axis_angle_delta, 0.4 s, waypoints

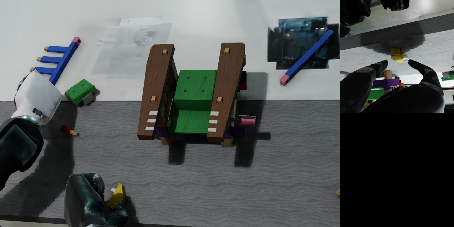R 301 117 28, 67 -17 -72, 28 96 3, 33, tips 2 87 173, 5 142 186, -7 91 119, -28 92 121, -46 95 119. L 513 337 24, 29 65 -70, 92 -40 1, 35, tips 14 100 165, 16 159 170, 22 103 108, 41 105 108, 58 110 105. Camera -27 -184 720, 58 25 -77, 16 -97 -19

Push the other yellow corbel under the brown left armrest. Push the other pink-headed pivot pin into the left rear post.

right position: -0.2 0.5 -0.7; rotation: -0.95 0.01 -0.31 1.6; gripper: 3.9; thumb: 0.0 0.0 0.0; index: 0.0 0.0 0.0
left position: 0.0 0.0 0.0; rotation: 0.44 0.81 -0.40 0.3; gripper: 3.3; thumb: 0.0 0.0 0.0; index: 0.0 0.0 0.0
